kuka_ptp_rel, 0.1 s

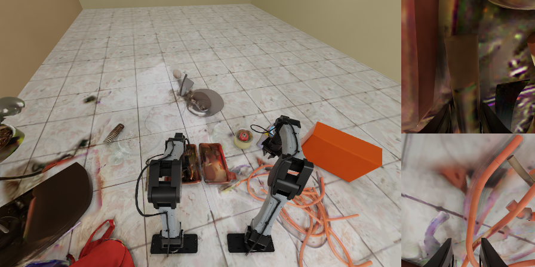R joints -21 119 111 -82 0 28, 375 -308 126, 0 1 -100, -76 -65 -1, 23. L joints -1 107 74 -57 -1 -14, 333 163 36, -1 1 -100, 22 -98 -1, 25. Camera -66 76 841, 64 -3 -77, -1 -100 3

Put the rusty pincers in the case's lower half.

R: GRIP(23.1)
L: PTP_REL {A1 0.00, A2 -0.07, A3 0.04, A4 -0.05, A5 0.01, A6 0.00}
L: GRIP(40.3)
